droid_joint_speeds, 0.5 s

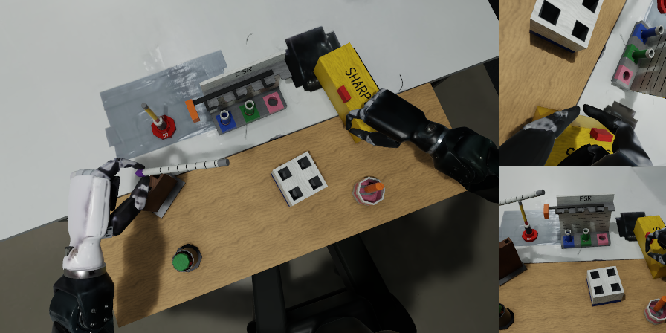R joints -34 -46 32 -20 -23 18 22, 459 -136 126, 24 42 -88, 76 48 44, 3, tips 5 105 173, 7 130 188, -8 97 125, -27 96 127, -46 99 126. L joints -31 57 -8 -20 -4 18 -13, 463 254 296, 26 -90 -34, 84 4 54, 10, tips 36 103 155, 39 140 164, 38 104 105, 57 107 99, 74 111 95. Camera 339 122 841, 15 -5 -99, -30 -95 0

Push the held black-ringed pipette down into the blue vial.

[-0.40, 0.27, 0.34, -0.48, -1.15, -0.17, 0.43, 0.66, 0.000, -0.005, 0.003, -0.001, 0.013, 0.005, 0.000, 0.000, 0.000, 0.000, 0.000, 0.000, 0.000, 0.000, 0.000, 0.35, -0.89, 0.34, -0.05, -0.85, 0.25, 0.41, 1.00, 0.000, 0.000, 0.000, 0.000, 0.000, 0.000, 0.000, 0.000, 0.000, 0.000, 0.000, 0.000, 0.000, 0.000, 0.000]
